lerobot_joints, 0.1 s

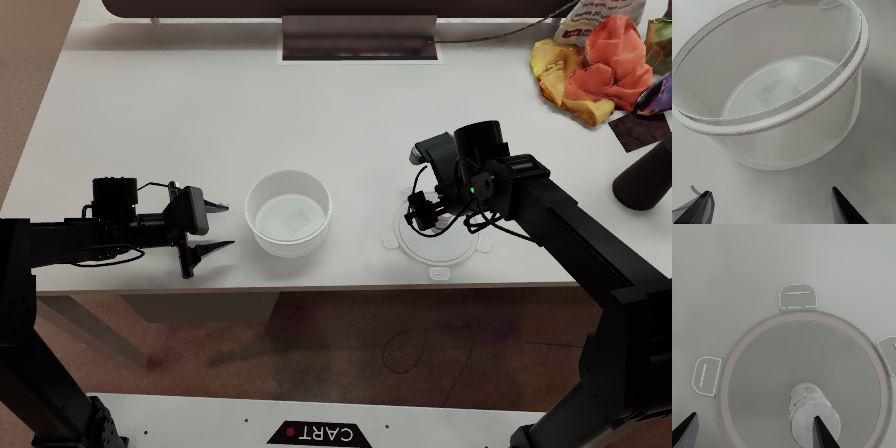R joints 16 99 74 -38 -8 -11, 400 -182 106, 39 24 -89, 46 -89 -4, 59. L joints 4 104 46 5 58 66, 370 185 56, 36 -83 -43, -93 -28 -24, 61. Camera -35 -19 793, 50 0 -87, 4 -100 2
{"right_j1.pos": 15.9, "right_j2.pos": 98.5, "right_j3.pos": 73.7, "right_j4.pos": -37.7, "right_j5.pos": -7.7, "right_j6.pos": -10.8, "right_grip.pos": 67, "left_j1.pos": 4.2, "left_j2.pos": 104.3, "left_j3.pos": 46.3, "left_j4.pos": 4.5, "left_j5.pos": 58.4, "left_j6.pos": 65.9, "left_grip.pos": 70}

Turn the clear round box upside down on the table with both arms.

{"right_j1.pos": 16.3, "right_j2.pos": 95.9, "right_j3.pos": 70.3, "right_j4.pos": -31.2, "right_j5.pos": -13.8, "right_j6.pos": -17.9, "right_grip.pos": 68, "left_j1.pos": 4.2, "left_j2.pos": 104.3, "left_j3.pos": 46.3, "left_j4.pos": 4.5, "left_j5.pos": 58.4, "left_j6.pos": 65.9, "left_grip.pos": 69}
